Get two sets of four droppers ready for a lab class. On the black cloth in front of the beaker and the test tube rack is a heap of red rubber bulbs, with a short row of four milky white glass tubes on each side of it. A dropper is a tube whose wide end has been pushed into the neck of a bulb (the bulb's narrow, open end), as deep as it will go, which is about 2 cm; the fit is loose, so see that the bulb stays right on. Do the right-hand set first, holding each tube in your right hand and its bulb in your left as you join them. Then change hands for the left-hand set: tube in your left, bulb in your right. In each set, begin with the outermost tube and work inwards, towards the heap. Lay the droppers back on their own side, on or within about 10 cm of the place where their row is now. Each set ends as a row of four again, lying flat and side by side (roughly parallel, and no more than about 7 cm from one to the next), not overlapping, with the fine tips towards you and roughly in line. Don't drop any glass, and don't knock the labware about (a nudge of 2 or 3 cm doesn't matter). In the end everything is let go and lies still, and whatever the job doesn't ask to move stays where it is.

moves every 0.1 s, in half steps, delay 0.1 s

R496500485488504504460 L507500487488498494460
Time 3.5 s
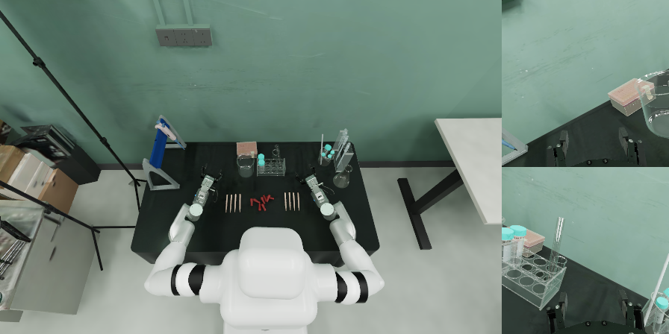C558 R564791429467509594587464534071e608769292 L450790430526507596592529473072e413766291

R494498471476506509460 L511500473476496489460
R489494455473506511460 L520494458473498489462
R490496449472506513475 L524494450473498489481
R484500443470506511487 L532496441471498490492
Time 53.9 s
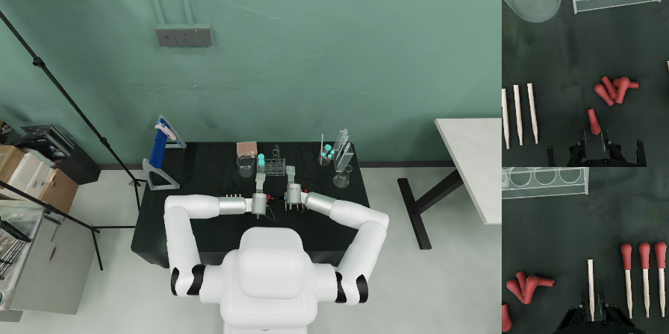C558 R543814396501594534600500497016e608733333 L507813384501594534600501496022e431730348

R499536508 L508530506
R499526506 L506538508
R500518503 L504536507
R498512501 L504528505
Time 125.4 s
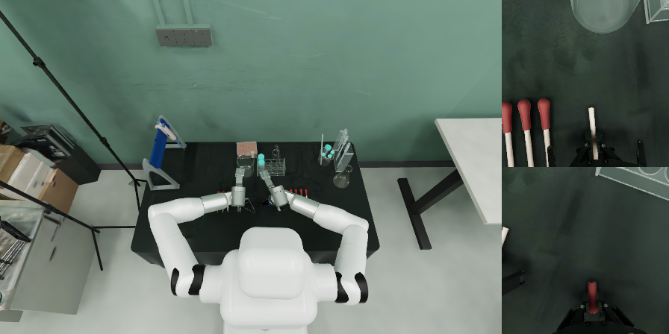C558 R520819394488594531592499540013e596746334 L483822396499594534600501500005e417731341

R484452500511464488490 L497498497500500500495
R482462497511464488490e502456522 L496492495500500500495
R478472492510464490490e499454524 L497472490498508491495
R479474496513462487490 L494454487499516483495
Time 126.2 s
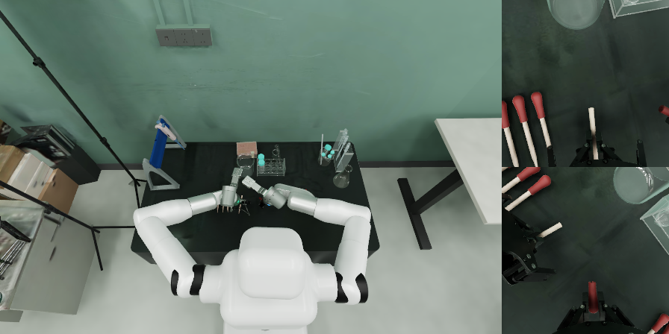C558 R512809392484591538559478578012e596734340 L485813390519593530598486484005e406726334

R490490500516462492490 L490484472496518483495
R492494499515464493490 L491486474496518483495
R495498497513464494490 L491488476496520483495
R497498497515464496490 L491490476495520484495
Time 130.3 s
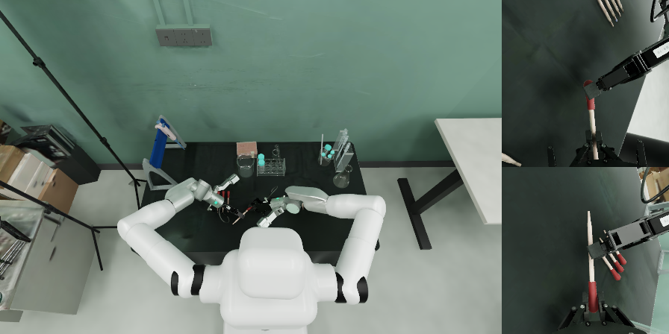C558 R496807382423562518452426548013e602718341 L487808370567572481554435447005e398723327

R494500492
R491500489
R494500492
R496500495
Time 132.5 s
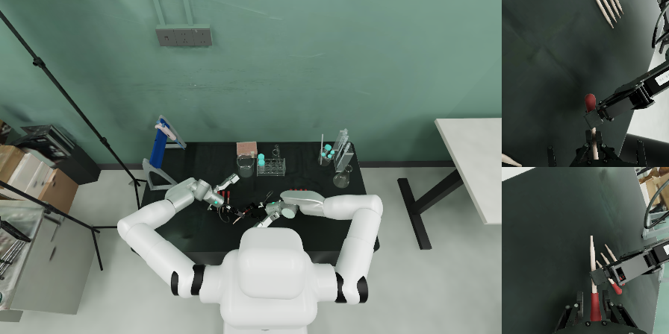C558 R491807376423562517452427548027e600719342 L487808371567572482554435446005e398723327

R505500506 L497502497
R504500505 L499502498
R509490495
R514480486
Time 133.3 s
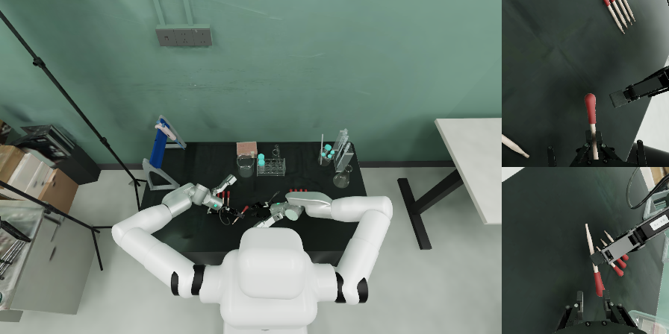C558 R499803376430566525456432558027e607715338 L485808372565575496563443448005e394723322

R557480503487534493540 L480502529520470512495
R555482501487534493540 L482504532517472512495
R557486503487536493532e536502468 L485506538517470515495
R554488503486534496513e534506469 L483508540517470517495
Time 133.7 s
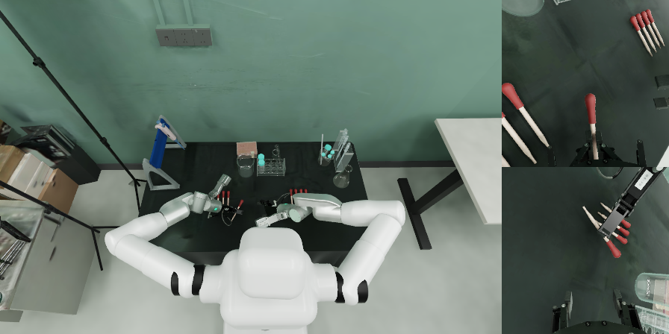C558 R511800376442573535470440574062e615712332 L480810380556580522579456456005e391723316

R552492501483534498500 L489510537514472520495
R554492503485536497500 L493512539509474521495
R552492504486536499500 L499514537505474522495
R549494504484534500500 L498516538502474524495
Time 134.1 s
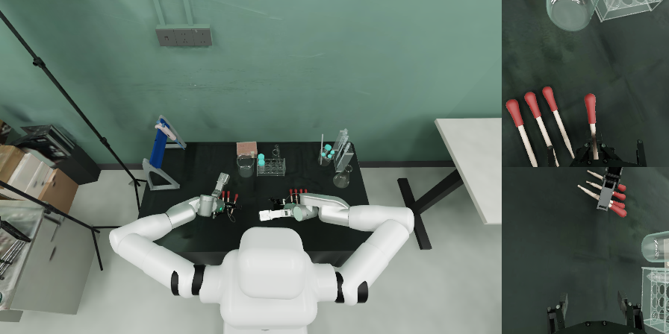C558 R522798377454579540489450586070e620712327 L476812388536585539592474472005e393725319

R551496505483536501500 L499522534497474525495
R549494506486536501500 L502524532495474525495
R548496505485536504500 L505526522492476525495
R547498503485534504500 L505528516489476524495
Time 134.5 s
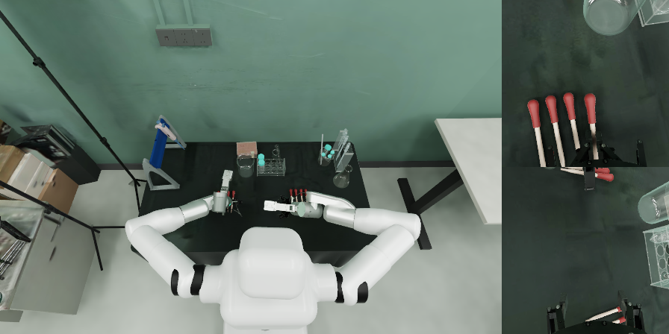C558 R532797379464584541513461591070e624713322 L474817394511591541599492492005e402730328

R548500505485534504500 L508520509493486513495e543524527
R546498506485536504500 L511512507
R546500506485536507500 L501506502
R546500506485536507500
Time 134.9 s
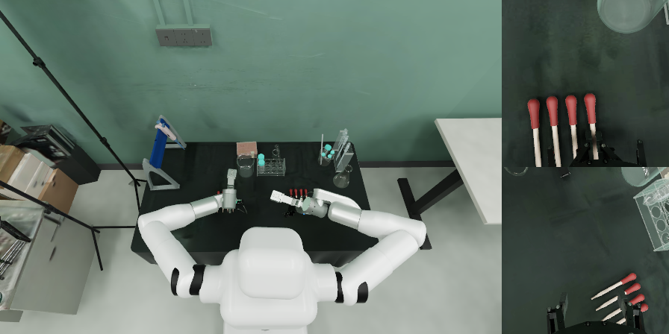C558 R542797380471587540537472588070e627715318 L474821396500593538600500500005e409734333

R548500505485536507500 L504498502502500499514
R545500507488536507500 L504496502502500499511
R545502507489536509500 L503490497500500500509
R543502506489536512500 L501484494
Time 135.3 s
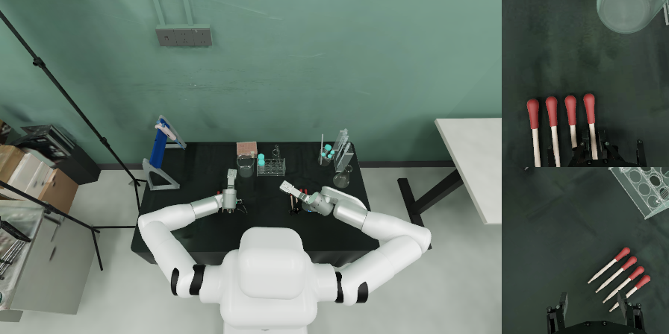C558 R551797381477590538560483578070e630716313 L474820396500593538600500500015e409734333

R542500507489536512500 L498466488
R542500507489536512500 L492454484e479468496
R536500507492534512500 L488442476503500500540e470462491
R533502506493532511500 L483438470506500501540
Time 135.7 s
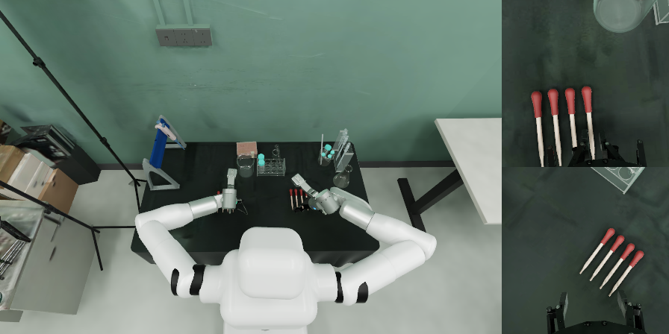C558 R559797382478591536579495561070e632717309 L475814392500593538600500500021e406731333

R525502503495524507500 L487452472504500499540
R514500501498510504500 L487462475502498499525
R504500502 L485466476503498500513
L486468480503498500505
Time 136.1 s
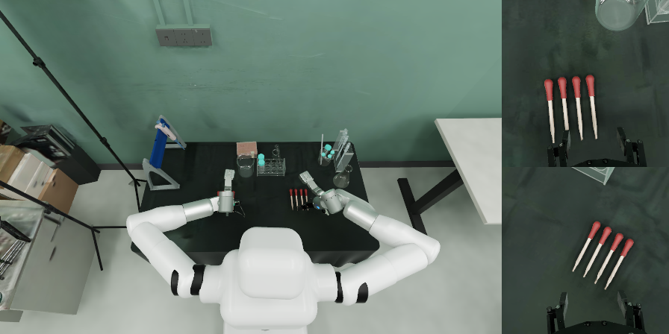C558 R563797382479591536586500551070e633717306 L473805386500592539600500500068e401726330

L489476483e484472493
L490480488503500500500e486470496
L489486493
L492490494
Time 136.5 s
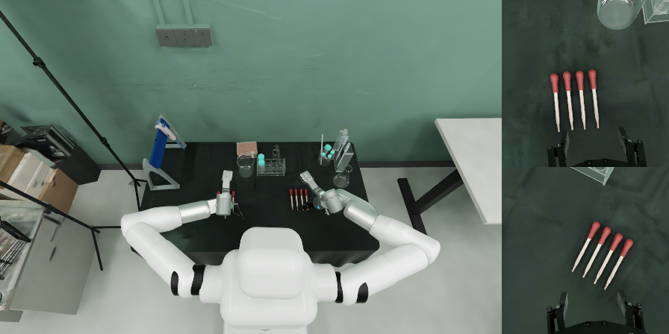C558 R563797382479591536586500550070e633717306 L471801383500591541600500500070e399722328

L492490494
L492490491503498500500
L490488490
L491490489e491476495
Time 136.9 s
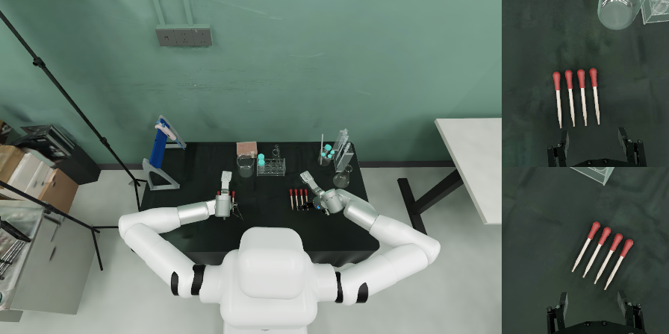C558 R563797382479591536586500550070e633717306 L470799381500591542600500500070e398721327

L492494494e494474499
L494496499
L496498501
hold
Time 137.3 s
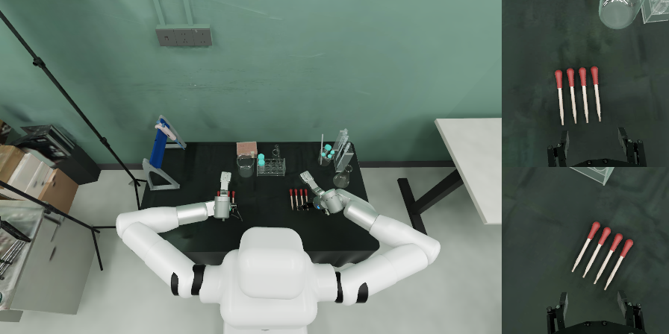C558 R563797382479591536586500550070e633717306 L470798380500591542600500500070e397718327

hold
hold
hold
hold
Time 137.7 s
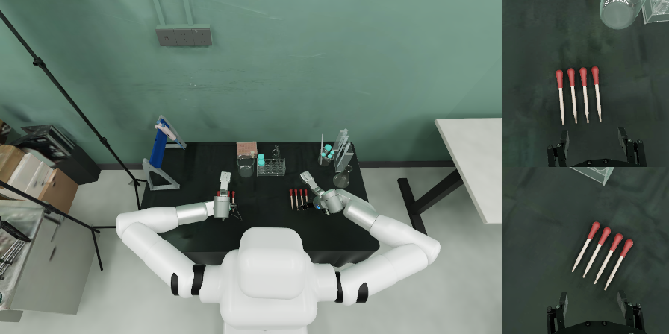C558 R563797382479591536586500550070e633717306 L469798380499591542600500500070e397718327

hold
hold
hold
hold
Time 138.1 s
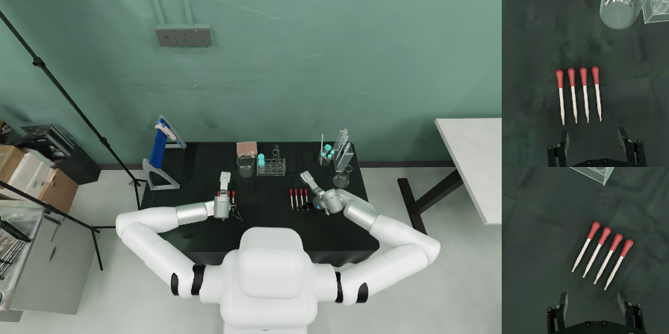C558 R563797382479591536586500550070e633717306 L469798380499591542600500500070e397718327

hold
hold
hold
hold
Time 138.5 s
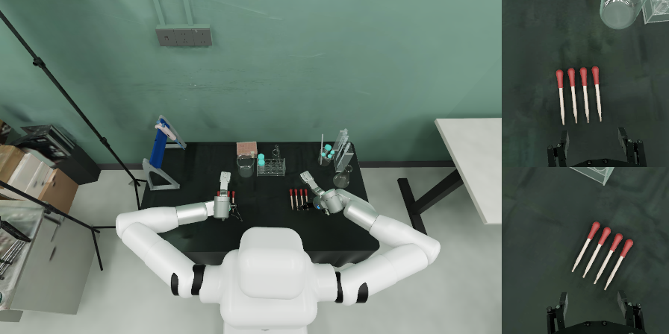C558 R563797382479591536586500550070e633717306 L469798380499591542600500500070e397718327

done
